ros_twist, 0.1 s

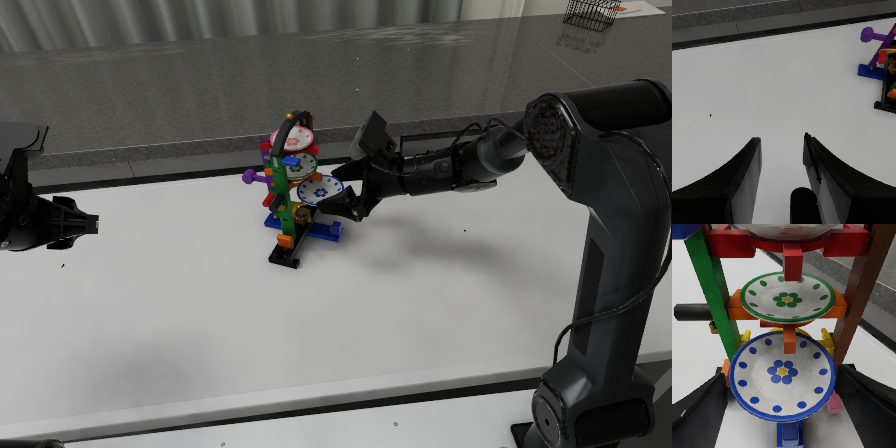R 390 -61 114, 34 84 -43, 92 -38 -1, 75. L 240 263 226, 70 -5 -71, -13 -99 -6, 32. Camera -172 -31 582, 72 -4 -70, -9 -99 -4

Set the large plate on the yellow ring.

right_twist: {linear: {x: 0.014, y: 0.027, z: -0.006}, angular: {x: 0.00, y: 0.00, z: 0.00}}
right_gripper: {position: 0.068}
left_twist: {linear: {x: 0.000, y: 0.000, z: 0.000}, angular: {x: 0.00, y: 0.00, z: 0.00}}
left_gripper: {position: 0.033}
